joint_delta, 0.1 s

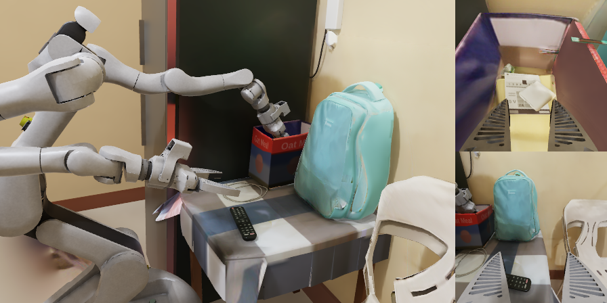R joints -127 3 8 -163 6 -16 7, 347 -252 235, 94 2 -34, 2 -100 0, 119. L joints -14 -9 -5 -33 -12 60 25, 811 174 150, 57 8 -82, 14 -99 0, 83. Camera 1 -1122 678, 35 87 -34, 93 -37 0

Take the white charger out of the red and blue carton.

R500500500500500500500499 L496500500509500495500519
